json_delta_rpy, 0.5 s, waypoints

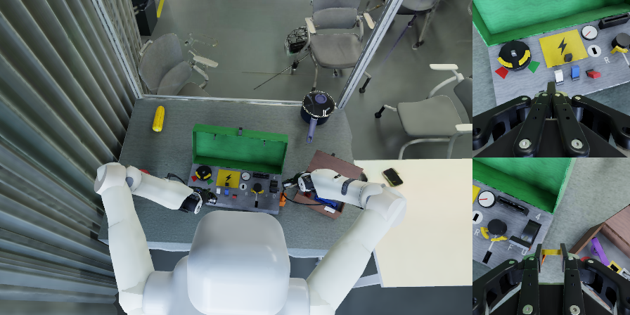R 461 -239 178, 41 14 -90, 33 -95 0, 28. L 402 110 165, 54 -21 -81, -37 -93 0, 0. Camera -22 -19 1273, 47 2 -88, 5 -100 1

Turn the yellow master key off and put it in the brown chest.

{"right": {"position": {"x": 3.1, "y": -82.3, "z": -3.9}, "rotation": {"roll": 0.2, "pitch": -0.2, "yaw": -21.7}, "grip": 0.00}, "left": {"position": {"x": -15.4, "y": -91.1, "z": -50.6}, "rotation": {"roll": 1.2, "pitch": 3.3, "yaw": -8.5}}}
